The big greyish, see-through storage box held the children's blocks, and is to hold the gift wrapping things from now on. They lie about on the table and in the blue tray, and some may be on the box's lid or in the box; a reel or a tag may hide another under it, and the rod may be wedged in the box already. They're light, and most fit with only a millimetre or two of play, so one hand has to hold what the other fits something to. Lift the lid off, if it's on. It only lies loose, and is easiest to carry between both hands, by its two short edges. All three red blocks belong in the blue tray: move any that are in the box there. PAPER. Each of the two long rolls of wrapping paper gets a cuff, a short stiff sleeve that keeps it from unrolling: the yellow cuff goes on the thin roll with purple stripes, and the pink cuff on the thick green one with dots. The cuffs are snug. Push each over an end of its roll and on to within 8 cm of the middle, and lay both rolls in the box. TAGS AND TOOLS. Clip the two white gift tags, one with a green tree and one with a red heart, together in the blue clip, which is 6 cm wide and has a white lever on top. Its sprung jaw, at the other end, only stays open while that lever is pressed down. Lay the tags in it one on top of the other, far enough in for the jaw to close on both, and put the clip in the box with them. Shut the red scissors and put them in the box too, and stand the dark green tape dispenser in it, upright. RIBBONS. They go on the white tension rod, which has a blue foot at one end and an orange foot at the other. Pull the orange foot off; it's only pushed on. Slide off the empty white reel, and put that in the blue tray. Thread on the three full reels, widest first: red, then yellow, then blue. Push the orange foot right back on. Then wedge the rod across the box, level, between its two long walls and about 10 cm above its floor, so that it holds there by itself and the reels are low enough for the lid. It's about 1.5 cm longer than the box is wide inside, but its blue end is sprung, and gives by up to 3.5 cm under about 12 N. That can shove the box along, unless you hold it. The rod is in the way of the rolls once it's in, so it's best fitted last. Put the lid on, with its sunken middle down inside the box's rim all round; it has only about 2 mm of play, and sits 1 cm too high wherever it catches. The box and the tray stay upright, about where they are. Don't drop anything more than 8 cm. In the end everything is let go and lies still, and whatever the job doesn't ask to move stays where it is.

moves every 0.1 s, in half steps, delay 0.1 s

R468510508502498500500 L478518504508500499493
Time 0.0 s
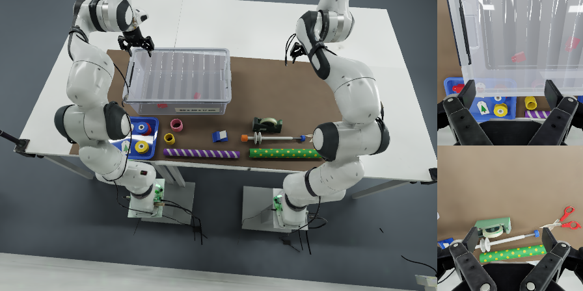C567 R601706442501600501598500482089e603658324 L407708455500600500600500499088e401658336

R439522518504496500500 L456538507516500501493
R392538531508494499490 L421566513528500500480
R357552542510492499490 L392586505538500501487
R337560545512492499484 L373598497544500501475
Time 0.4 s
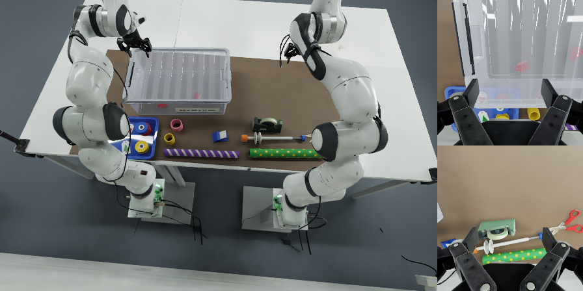C567 R589709445500600504599501486079e601658325 L400716461500599511600499501069e400658333

R333564548512492497493 L369602487546500501487
R337562549512492495487 L382600482544500501478
R341560551512492495493 L397598485542500501489
R341558555514492497487 L435584492530502500489
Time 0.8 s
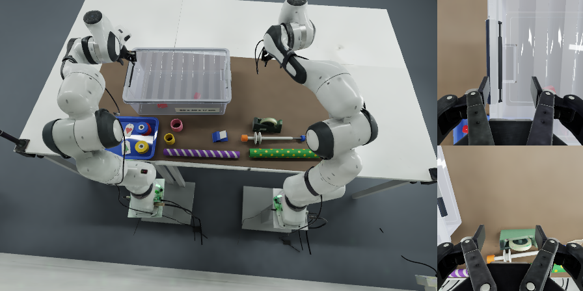C567 R562720451500600509600501491066e597660331 L379732463498595532600501502046e397657325

R340554559514492497493 L466572500520502499500
R338552563514492499487 L492540501512502497500
R336552565514492499493 L502514504508502497500
R338556567514492499488 L502498504506502498500
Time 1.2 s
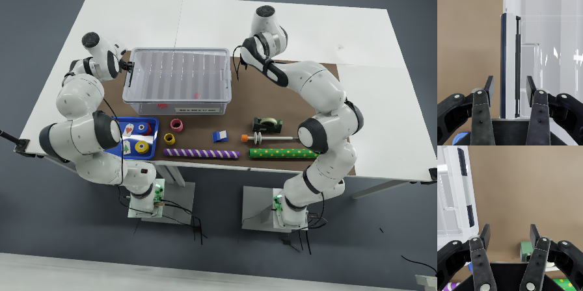C567 R538729457501599515600500497052e591665339 L375742463499592539600501502045e396656323

R344558567512494499494 L500494504
R382562560510496501493 L502494504
R419562554508498501500 L500494504
R461540543 L500496502
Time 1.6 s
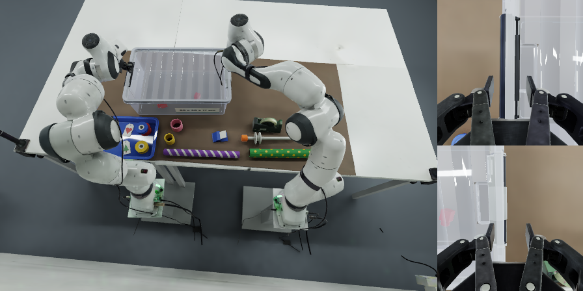C567 R519740463500598519600499502045e584672349 L375741463499592540600500502045e396656323

R484514531
R493494521
R495484514
R497484510 L498500496
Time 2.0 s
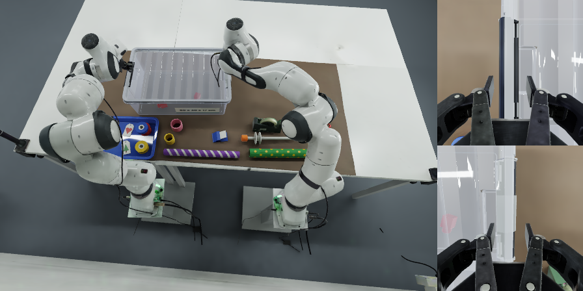C567 R517743466500598519600500502045e582675352 L375741464500591541600500501045e396656323

R497488508
R496492506
R496496504
R496500500
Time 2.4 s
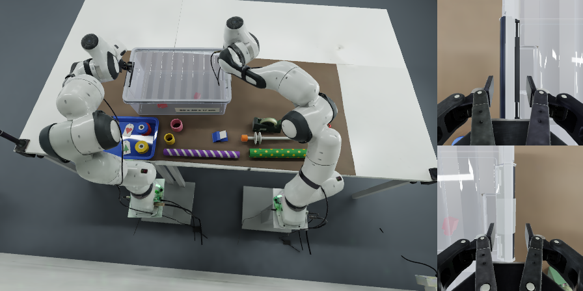C567 R517742467500598521600500501045e582675352 L375741463500591540600500501045e396656323

R496502500
R498502500
hold
hold
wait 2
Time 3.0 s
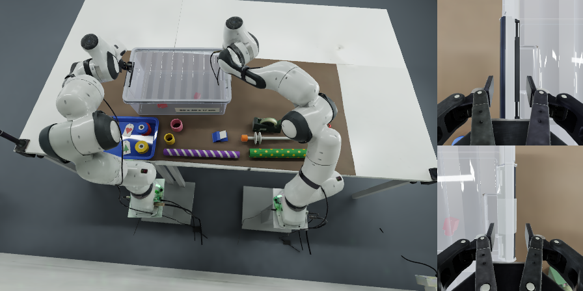C567 R517742467500598521600500501045e582675353 L375741463500591541600500501045e396656323

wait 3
R498522506 L505520512
R499544510 L508538524500502500500
R499560514 L506554532
R499570516 L505566538
R503552510 L502554536
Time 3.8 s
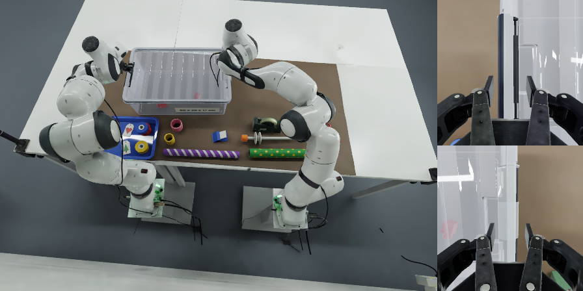C567 R516748469500598521600500501045e581677354 L375745464501591541600499500045e396657324

R506530504 L502538532
R510510497 L502520526
R512498495 L504508524
R512496493 L504504522
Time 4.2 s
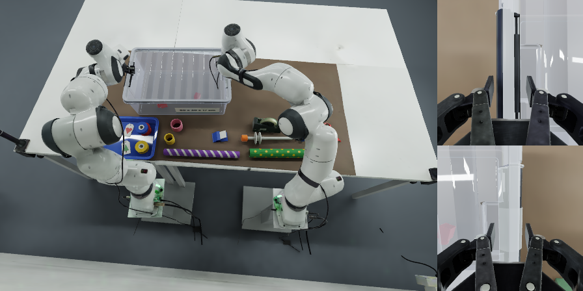C567 R515752470500598521600500501045e581679356 L375749465500591541600499500045e396657328

R509496491 L501504520
R509496491 L499506518
R505498492 L497506514
R504500494498502500460 L497504508498500500460
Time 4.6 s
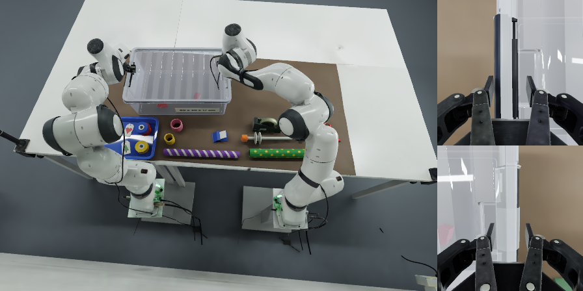C567 R517752470500598521600499501045e581678355 L376750468500591541600500500045e396657330

R500502496498502500460 L498502502498500500460
R498502498498500500460 L498498498500500500460
R498502500498500500474 L500498494500500500470
R500502500498500500480 L501498492500500500479
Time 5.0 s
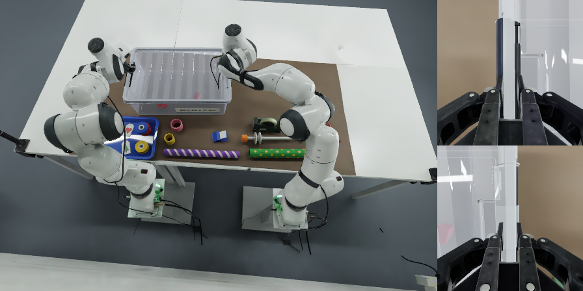C567 R517752469500598521600499500020e582678355 L375750469500591541600500500020e396657331

R500502500498500500480 L501498492500500500479
R500502500498500500480 L501498492500500500479
L501498492
L501498492
L501498492
L501498492
L501498492
L501498492
L501498492
L502498494
L502498494
L502498496
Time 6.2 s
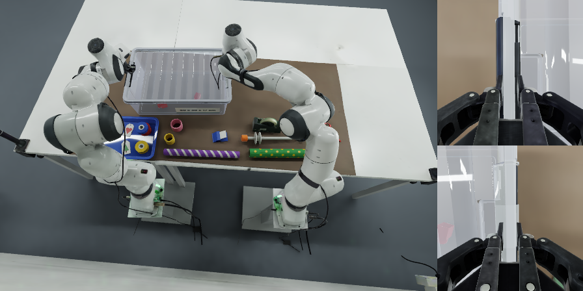C567 R517752469501598520600499500020e581678355 L375750468500591541600500500020e396657331

R498502502
R498502504
R498502504
R498502504
R496502504
R496502504
R496502504
R496502504
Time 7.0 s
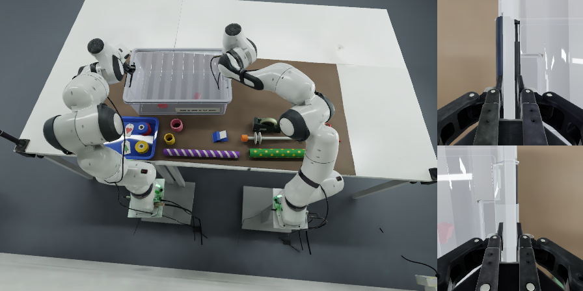C567 R517752469501598520600499500020e581678355 L375750468500591541600500500020e396657330

R498476502 L500472500
R500448502 L500446498
R520422501 L522422498
R540398501 L542404501
R592414500 L593422506
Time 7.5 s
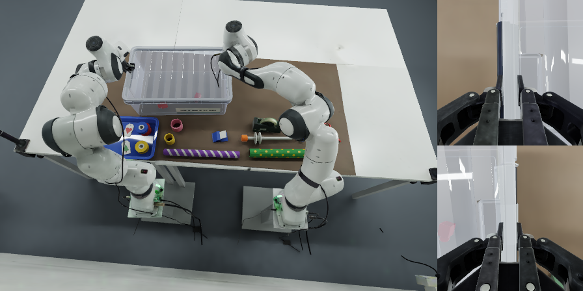C567 R518746470501598519600499501020e583677355 L377743467500591541600500501020e397657327

R636434497 L635450509
R668458492 L667478509
R681474486 L681496510
R681482480504504502490 L679504508
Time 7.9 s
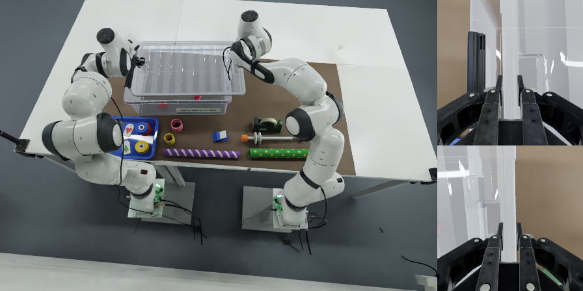C567 R540740473501598518600499502020e589673351 L399736467500591541600499502020e399656323

R675484476504504502490 L675504508
R671484476506506502490 L671506510
R671484478506506502490 L669506514
R673482480508506501490 L672506520
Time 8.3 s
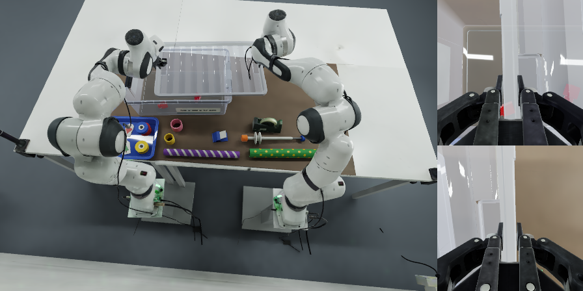C567 R567740472501599516600499502021e597667346 L426736465500591542600499502021e402656324

R675482482508506501490 L672506526
R675482484508506501490 L675508532
R675482486508506501490 L675508534496504502490
R676482488508506501490 L675510536
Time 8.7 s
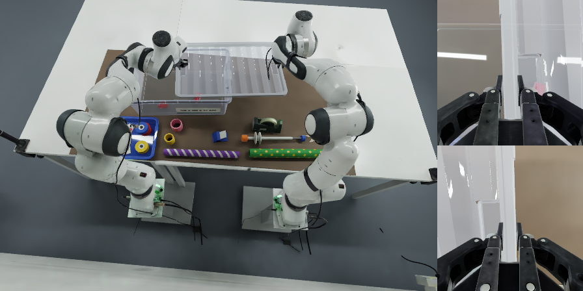C567 R594740472500599516600499502021e603665342 L453736464500591542600499502021e406657329

R676482490510506501490 L675512536
R676480492510506501490 L675512536
R678480492510504499490 L675514538
R678480494510504499490 L677514538494502502490
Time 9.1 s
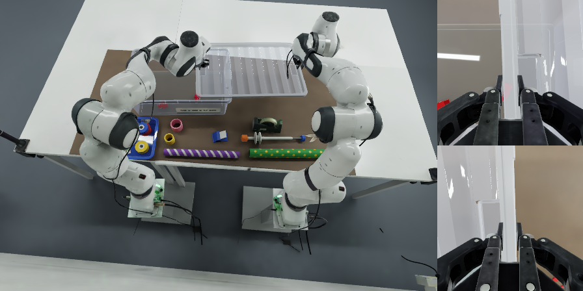C567 R620741471500599516600500502021e609665341 L479735464501590543600499501021e413660339

R678478500510504499490 L677516538
R679478506510502499490 L677518540
R677480514508502499490 L677520542
R680484518508502499490 L677526542494498500490
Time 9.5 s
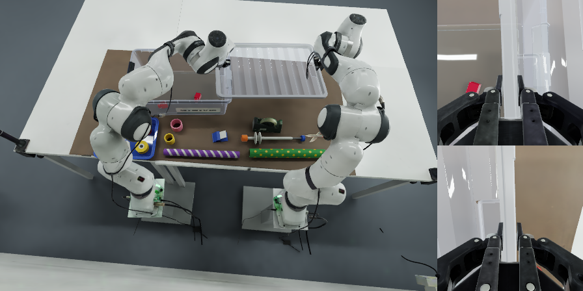C567 R647740469500599517600500501021e615666342 L506734464501590543600500500021e423667350

R680488520506502500490 L679532542494498500490
R678508520506502500490 L675554542494498500490
R674528520506502500490 L673576542494496500490
R644570520506502500490 L643618540494496500490
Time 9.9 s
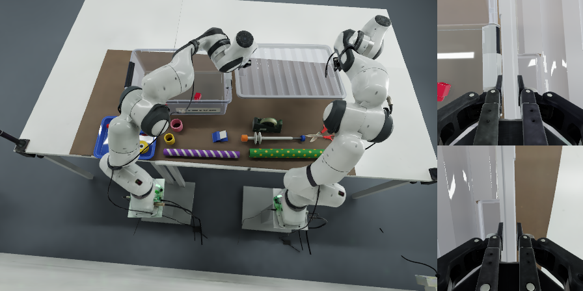C567 R672743469500599517600500501021e623671348 L531736465500591542600500499021e437679360

R618604520506502498490 L615654540494496500490
R572632521508500497490 L569684539
R535644520508500497490 L535696536
R513630515510502499490 L510682533
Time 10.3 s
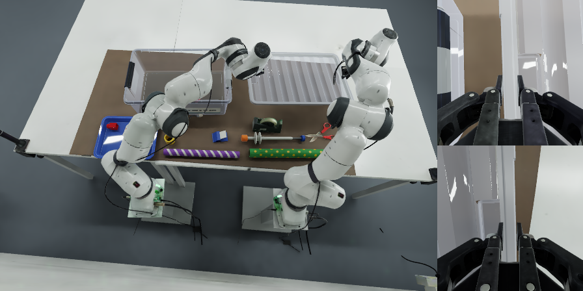C567 R687764470500599516600500501021e630679355 L546757466500591541600501500021e449694367

R503610508508502499490 L500662526
R498572502508502499490 L495624518
R496540500508500499490 L495596514
R496518502508500499490 L495574512
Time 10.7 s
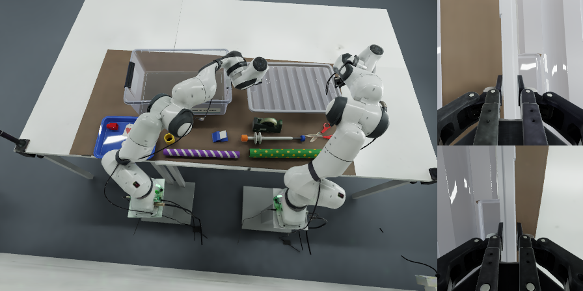C567 R688784471500599516600500500021e632684359 L546776468499592540600501499021e452700370

R496508502510500499490 L495566514
R496508502510500499490 L495566514
R498514502508500499490 L495570514
R498516502508500499490 L495574514
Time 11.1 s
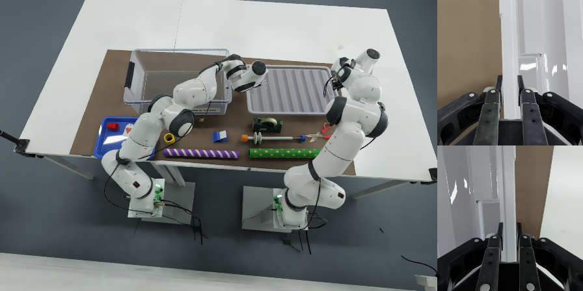C567 R687788471500599516600500500021e633686360 L546780468499591540600501499021e452702370

R498518504508500499490 L497576514
R498510502508500499490 L497564514
R498506502508500499490 L497552512
R498502500506502500490 L497542510
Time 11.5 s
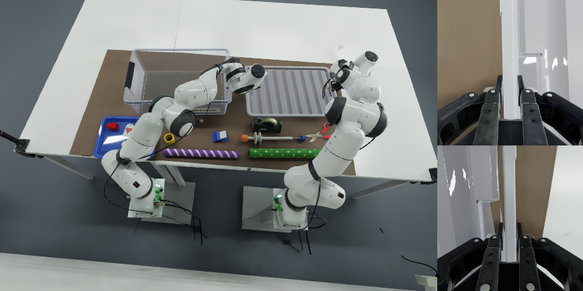C567 R687790471500599517600500501020e633687361 L546785468500591540600500500020e452703371

R498500500506502500490 L497538510
R498500500506502500490 L497538510
R498500500506502500490 L497538510
L497536510
L497528508
